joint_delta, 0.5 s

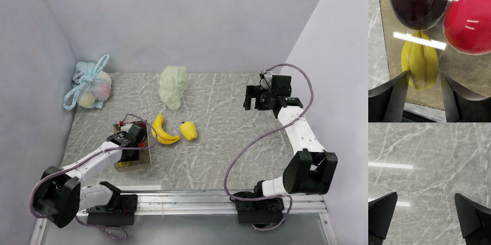R joints -3 82 68 -30 -9 -4, 383 -307 201, 72 10 -68, 9 -99 -5, 87. L joints -29 67 34 -43 -27 -34, 191 269 57, 41 29 -87, 21 -95 -22, 49. Camera -176 36 950, 52 -3 -85, -2 -100 2

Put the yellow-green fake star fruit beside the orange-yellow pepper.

L530493470560514524524
